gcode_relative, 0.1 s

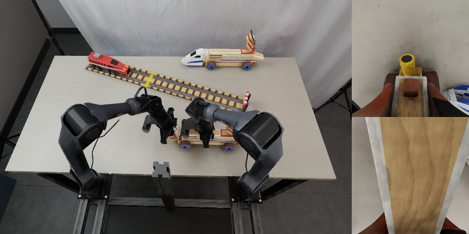R 202 -163 74, 0 -30 -95, 100 -2 0, 31. L 211 -14 67, -9 -37 -92, 99 -16 -3, 31. Camera -192 -49 903, 50 3 -86, 3 -100 -2

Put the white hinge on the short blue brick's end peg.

T1 G91 G1 X0.0 Y0.0 Z0.0 A0.0 B0.0 C0.0 S17.6
T2 G91 G1 X-0.6 Y-0.4 Z-0.3 A0.0 B0.0 C0.0 S17.9
